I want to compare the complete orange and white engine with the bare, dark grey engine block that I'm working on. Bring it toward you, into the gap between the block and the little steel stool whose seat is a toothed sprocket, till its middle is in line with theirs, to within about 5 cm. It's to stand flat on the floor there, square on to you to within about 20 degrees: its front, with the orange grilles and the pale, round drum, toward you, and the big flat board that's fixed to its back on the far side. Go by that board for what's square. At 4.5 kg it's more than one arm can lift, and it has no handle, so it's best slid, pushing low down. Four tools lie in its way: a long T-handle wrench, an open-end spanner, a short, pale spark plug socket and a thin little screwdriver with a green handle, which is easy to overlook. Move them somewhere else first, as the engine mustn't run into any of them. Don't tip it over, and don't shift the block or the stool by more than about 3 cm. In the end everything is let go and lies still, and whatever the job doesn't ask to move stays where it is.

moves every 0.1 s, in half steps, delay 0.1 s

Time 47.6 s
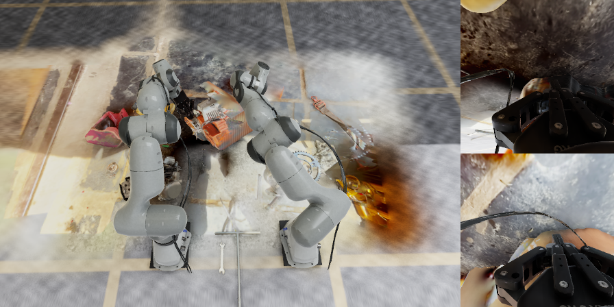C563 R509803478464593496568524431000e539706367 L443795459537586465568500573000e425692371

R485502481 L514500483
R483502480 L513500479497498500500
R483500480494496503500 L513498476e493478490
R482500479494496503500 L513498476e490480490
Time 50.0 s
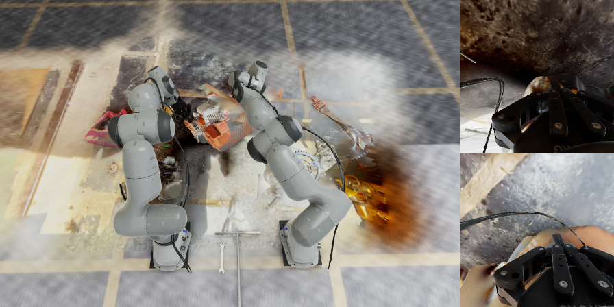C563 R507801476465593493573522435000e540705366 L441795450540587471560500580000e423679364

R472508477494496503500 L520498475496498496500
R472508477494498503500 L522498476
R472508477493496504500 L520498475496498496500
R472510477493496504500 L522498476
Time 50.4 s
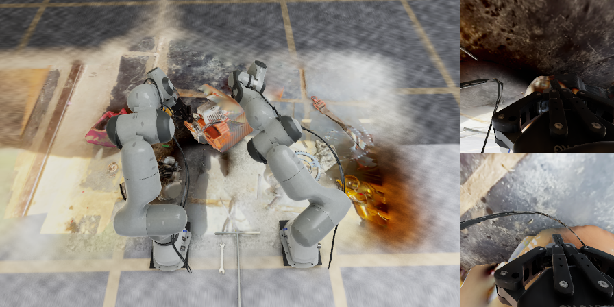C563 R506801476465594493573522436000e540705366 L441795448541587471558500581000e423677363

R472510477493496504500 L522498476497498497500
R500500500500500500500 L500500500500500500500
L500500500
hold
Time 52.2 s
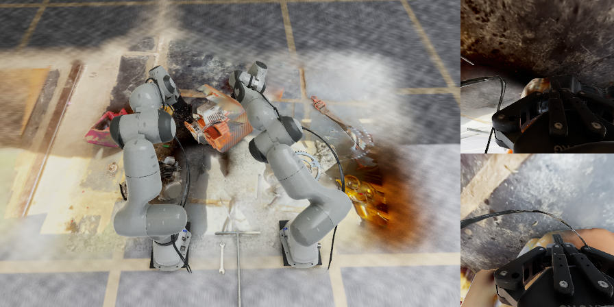C563 R504803478461592492571524434000e542708368 L442795451540586468562500578000e423682366

R480506497 L517498506
R482504490 L518498499
R482504484 L516498490
R479504481 L517498489
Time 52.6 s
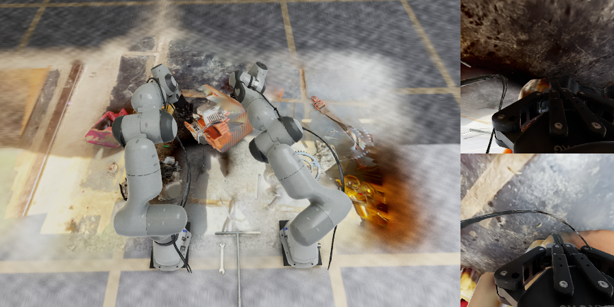C563 R503804479460591494569526433000e542709369 L443796453539586468564500577000e423684367

R476504478 L521498488
R475504474496496504500 L524498485
R474502473496496504500 L524496482
R472502471493496504500 L523496478
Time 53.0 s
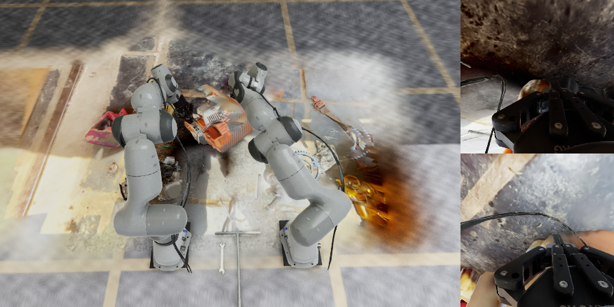C563 R503804479460591495569527433000e541708368 L443796453539587469563500577000e424683367

R472502471493496504500 L523496478496498496500
R500500500500500500500 L500500500500500500500
R500500500
R504506507
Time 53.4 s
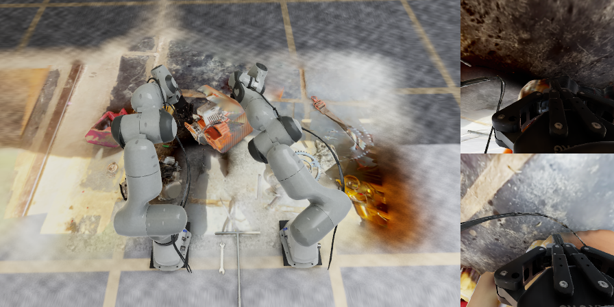C563 R503804478460591495569527433000e541707368 L443796452539587469563500578000e424682366

R504504507
R504502507e506508506
R501498504
R500496503
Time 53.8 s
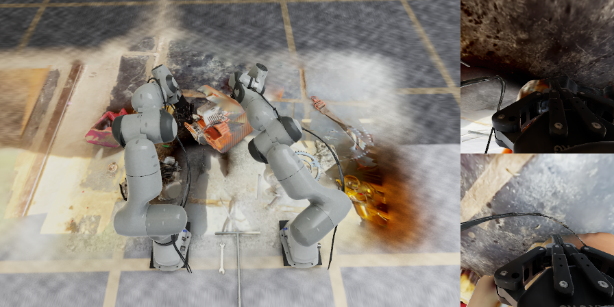C563 R504805479460592495569527433000e541708368 L443796452538587469563500577000e424683367

R501498504
hold
hold
hold
hold
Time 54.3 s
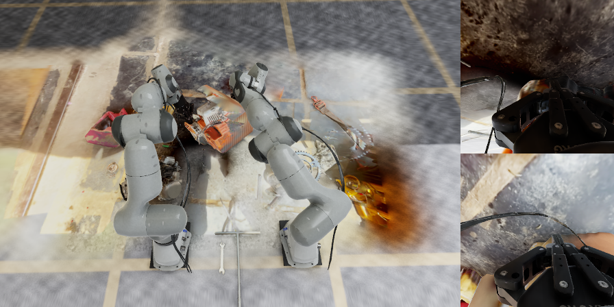C563 R504804479460591495569527433000e541708368 L443796452538587469563500577000e424683367

hold
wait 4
R499500496 L503500497
R496500493499498501500 L504500496499498499500
R494500491 L506500494
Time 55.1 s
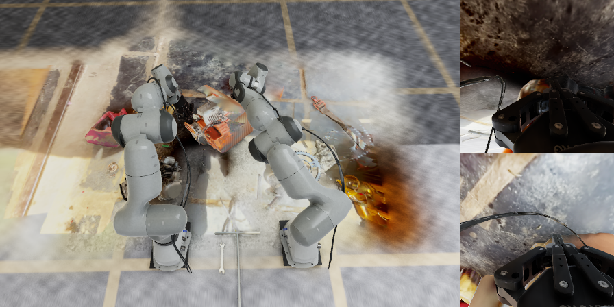C563 R503804479460591495569527433000e542709368 L443796452538587469563500578000e424683366

R494498491496498501500 L509500494
R494498491 L510500493
R493498490 L511500492
R492500489 L513500490497500497500
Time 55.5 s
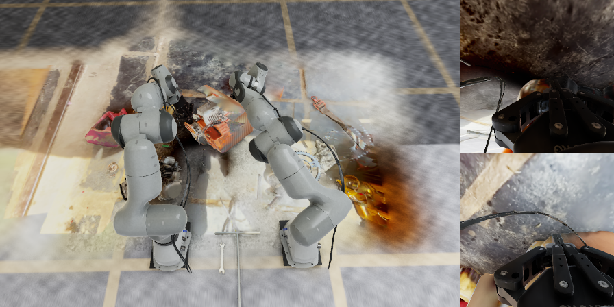C563 R503804478459591493570526433000e542709369 L443796452539587469563500578000e424682366

R490500487496498501500 L514498489
R489500486 L514498489
R488500484 L516498488496500496500
R488498484 L516498485496498496500
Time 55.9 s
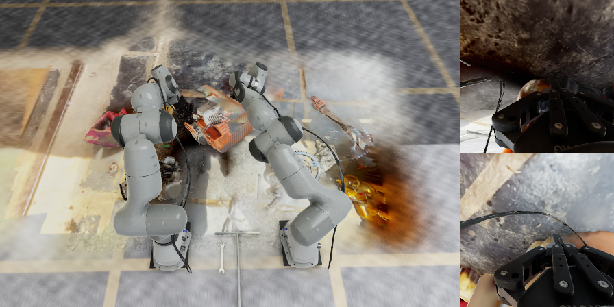C563 R503804478459591493570526433000e542709369 L443796452539587470562500578000e424682366

R486498483 L516498482496498496500
R485498481496496501500 L516496479
R483496480496496501500 L516496479
R485498481496496501500 L516494479494498497500
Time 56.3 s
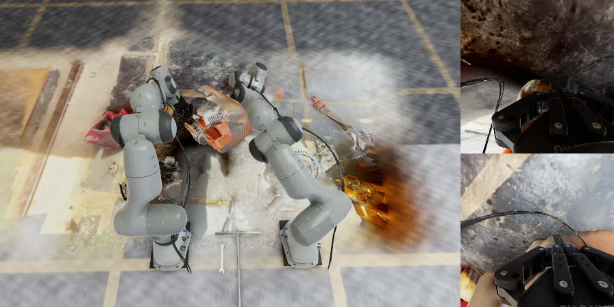C563 R503804478460591493570526434000e542709369 L443796451539587470561500579000e424681365

R485498481494496503500 L517494480
R485498481494496503500 L516494479
R485498481 L517494480497498497500
R486498483 L519494482
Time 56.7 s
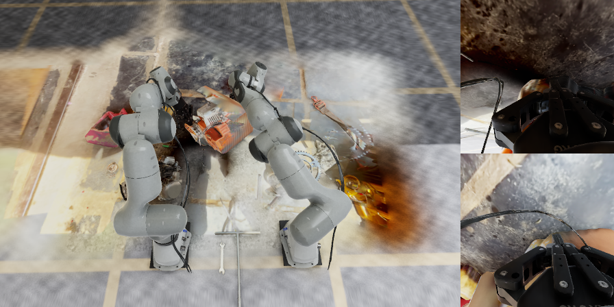C563 R502803477460591492571525434000e542709369 L443796449540587470560501580000e424680365

R485500481 L517494480
R485500481 L517496480496500496500
R485500481 L519496482497498494500
R486502483496496501500 L519496482
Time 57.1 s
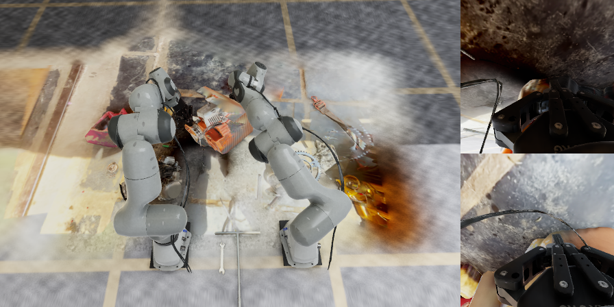C563 R502803477459591491571525434000e542708368 L443795448540587471559500581000e424678363

R485502481 L519496479
R485502481 L519496479496500496500
R485502481 L520496481496498496500
R485504481 L519496479
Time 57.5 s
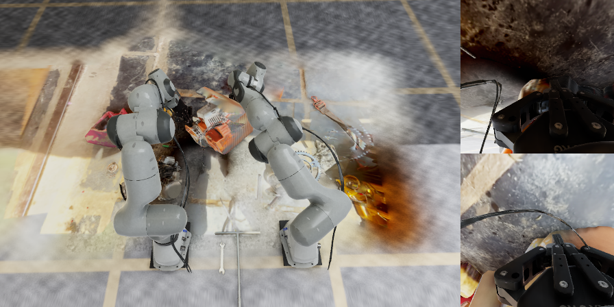C563 R501803476460591491572525435000e541708368 L442795447541587472557500582000e423677362

R485504481496496501500 L520496478496498496500
R485504481 L520496478
R485504481 L520496481
R485504481 L522496479496498496500
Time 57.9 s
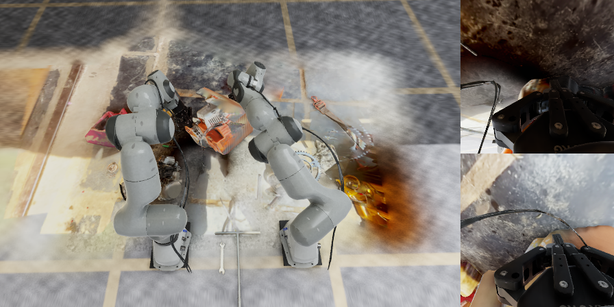C563 R501802476460591490572525435000e541708368 L442795445541587473556500583000e423675361

R485504481 L522496479
R485506481496496501500 L520496478
R486506480 L522496479497500497500
R486506480 L522496479497498497500
